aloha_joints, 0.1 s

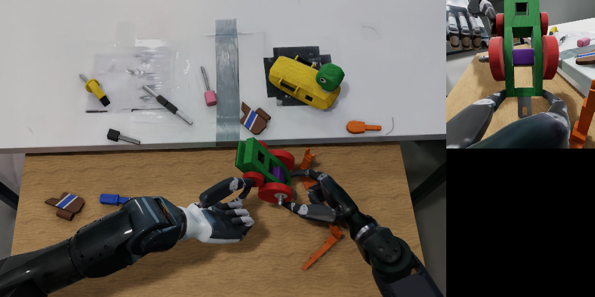R joints -21 -30 34 16 26 3 7, 453 -130 4, 7 98 -21, 98 -10 -15, 52, tips 0 96 172, 1 164 187, -13 98 116, -31 103 119, -51 105 116. L joints -42 27 -51 -14 -149 -15 61, 435 -56 98, 82 -57 -2, -18 -23 -96, 0, tips 37 99 170, 37 122 179, 37 94 119, 53 96 115, 70 102 111. Camera 126 -17 905, 42 2 -91, 4 -100 0
[-0.736, 0.469, -0.894, -0.240, -2.593, -0.259, 1.064, 0.00, 0.037, 0.099, 0.170, 0.037, 0.122, 0.179, 0.037, 0.094, 0.119, 0.053, 0.096, 0.115, 0.070, 0.102, 0.111, -0.371, -0.531, 0.591, 0.278, 0.445, 0.055, 0.122, 0.59, 0.000, 0.096, 0.172, 0.001, 0.164, 0.187, -0.013, 0.098, 0.116, -0.031, 0.103, 0.119, -0.051, 0.105, 0.116]

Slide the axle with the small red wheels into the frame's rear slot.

[-0.742, 0.472, -0.909, -0.239, -2.603, -0.274, 1.056, 0.47, 0.037, 0.096, 0.172, 0.037, 0.129, 0.182, 0.037, 0.094, 0.119, 0.053, 0.096, 0.115, 0.070, 0.102, 0.111, -0.373, -0.531, 0.591, 0.282, 0.448, 0.049, 0.128, 0.02, 0.000, 0.095, 0.172, 0.001, 0.163, 0.187, -0.013, 0.098, 0.116, -0.031, 0.103, 0.119, -0.051, 0.105, 0.116]
